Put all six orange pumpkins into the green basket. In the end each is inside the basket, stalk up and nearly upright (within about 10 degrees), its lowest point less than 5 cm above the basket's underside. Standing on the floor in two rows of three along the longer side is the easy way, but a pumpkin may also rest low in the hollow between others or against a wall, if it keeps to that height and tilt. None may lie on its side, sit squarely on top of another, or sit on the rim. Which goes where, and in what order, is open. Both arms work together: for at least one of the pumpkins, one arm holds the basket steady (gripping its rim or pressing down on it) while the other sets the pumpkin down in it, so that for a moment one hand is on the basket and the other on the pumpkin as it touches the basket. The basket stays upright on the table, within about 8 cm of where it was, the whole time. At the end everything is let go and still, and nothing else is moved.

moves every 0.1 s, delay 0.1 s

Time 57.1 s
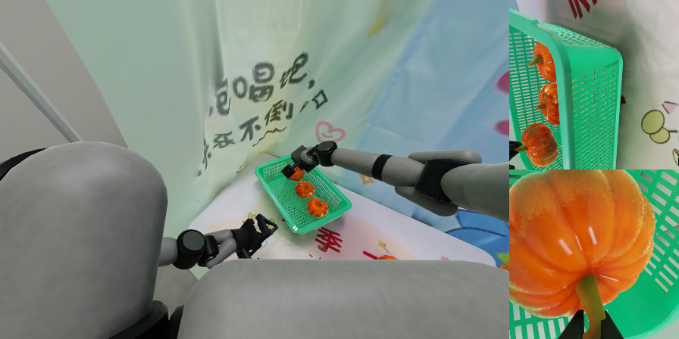C547 R550642395504589546437466570008e584557301 L511634311573558537449582473089e414553264

R498505504501501501493
R497506503
R497506502
R497503502
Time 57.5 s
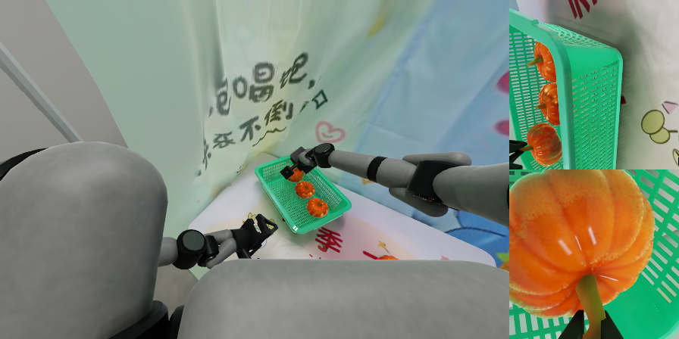C547 R550644396504588547438466571008e582558301 L511634311573558537449582473089e414553264

R498500501
R498498502
R499498502
R499498502
R499498502
hold
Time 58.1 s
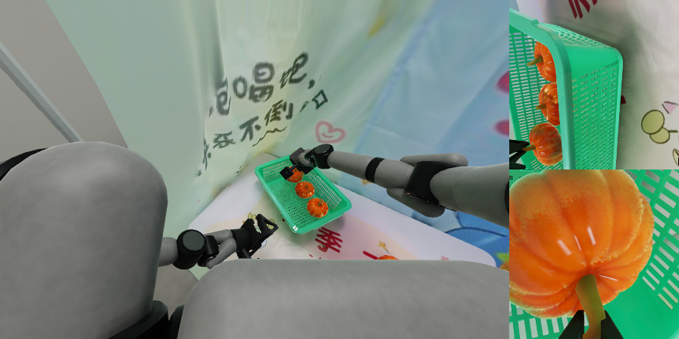C547 R549645396504588547438465571008e581559301 L511634311573558537449582473089e414553264

hold
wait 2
R502508504
R504517507
R502521503
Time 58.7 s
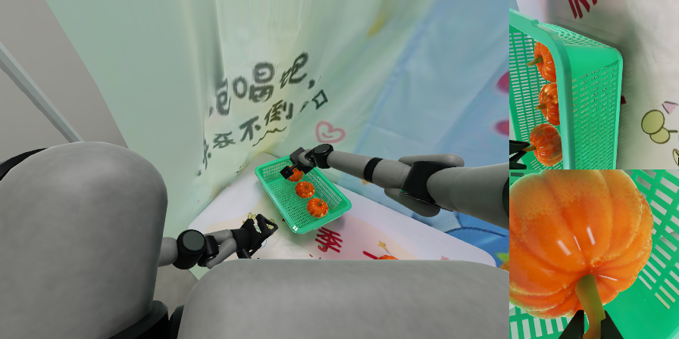C547 R550646398504588548438464570008e579560302 L511634311573558537449582473089e414553264

R497519499
R496513499
R498508500
R500504499499500500521
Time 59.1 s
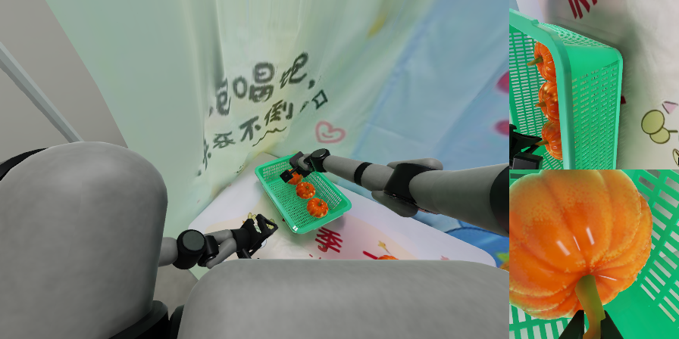C547 R550652399504588548438464570008e574563303 L511634311573558537449582473089e414553264

R500504498499500499521
R500504497499501499517
R500502498
R501502497
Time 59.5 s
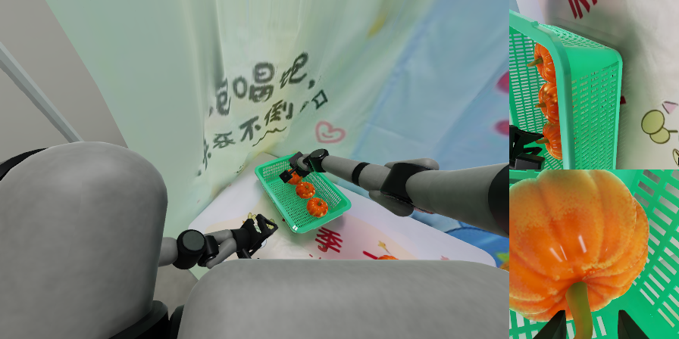C547 R549653399503588548438464570026e573563303 L511634311573558537449582473089e414553264

R501502497
R502502498
R501486496
R500471493
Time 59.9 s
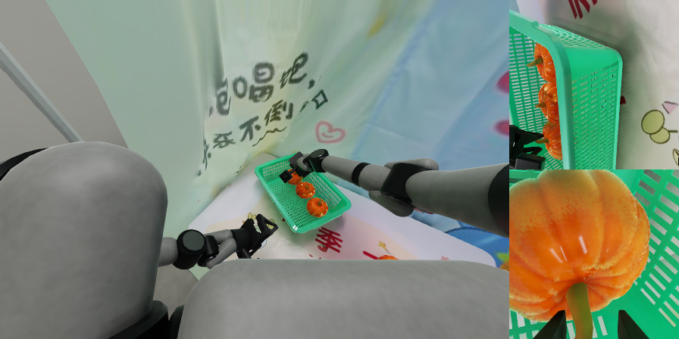C547 R549653399504588547439465570026e574562303 L511634311573558537449582473089e414553264

R510462485497498499500
R523455484497497499500
R532467479497498498500
R532484473496498498500
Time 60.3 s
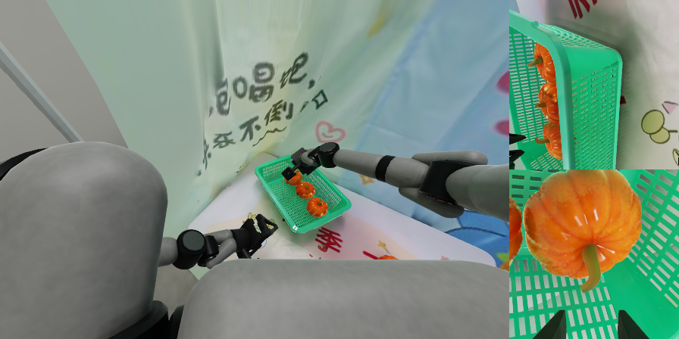C547 R551641391501590543436467570026e587555299 L511634311573558537449582473089e414553264

R527493469495498498500
R518495481497499499500
R518492484498499499500
R517491478498497500500
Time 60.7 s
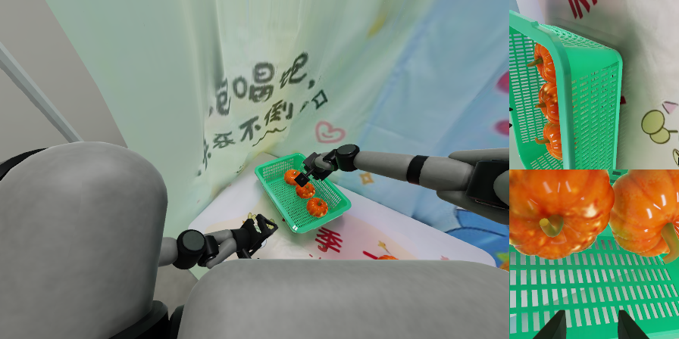C547 R560640380502593537435473571026e597549293 L511634311573558537449582473089e414553264

R521491472497496500500
R518494483
R516493484499499499500
R514491479498497500500
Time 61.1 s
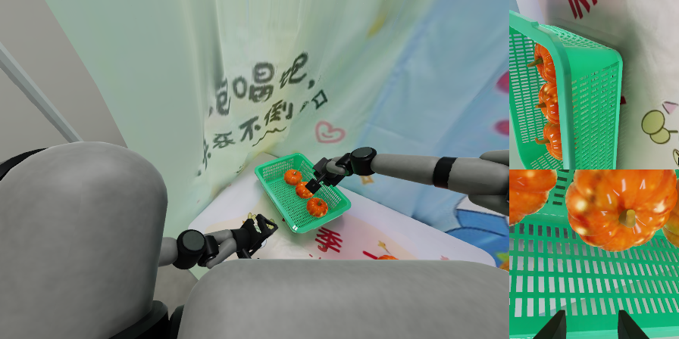C547 R567640371502594533433477570026e603544288 L511634311573558537449582473089e414553264

R519492472497497500500
R517493484
R516494484499499500500
R513493478498497501500
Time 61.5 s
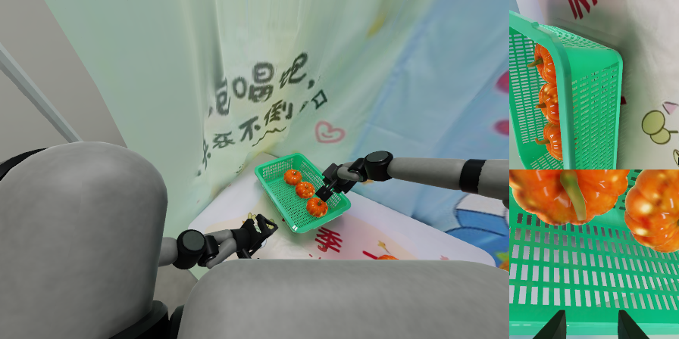C547 R574639362502596529431480569026e608539282 L511634311573558537449582473089e414553264

R519494470497496501500
R517494483
R515494484499499500500
R514494479498497501500
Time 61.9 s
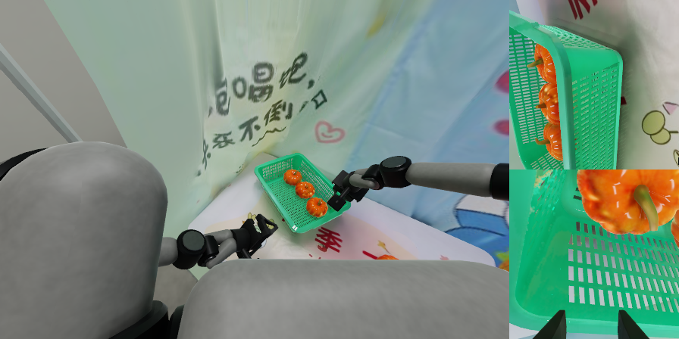C547 R580638352501597525429483568026e612534277 L511634311573558537449582473089e414553264

R519495470496497500500
R516495483
R514493484499498500500
R513494479498496501500
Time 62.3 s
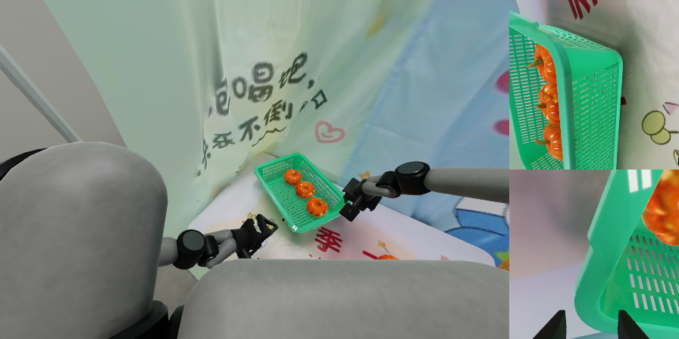C547 R586638342500598520427487567026e614530272 L511634311573558537449582473089e414553264

R521495470497497500500
R516495483
R514494484499498500500
R513495479498496501500
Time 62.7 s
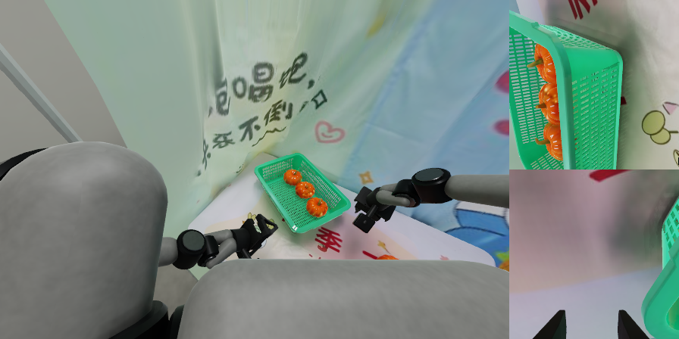C547 R592638332500599515425490566026e615526267 L511634311573558537449582473089e414553264

R520495471497497500500
R516496482
R513495484499498500500
R514496479499496501500
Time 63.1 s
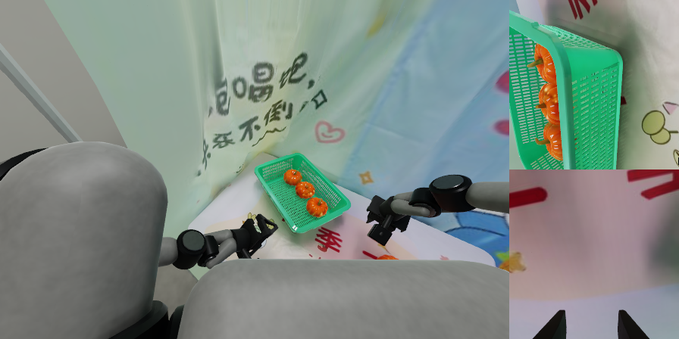C547 R598638323500599511423493564026e616522262 L511634311573558537449582473089e414553264

R521497470497497500500
R515497481
R513496484498498500500
R515497479498497501500
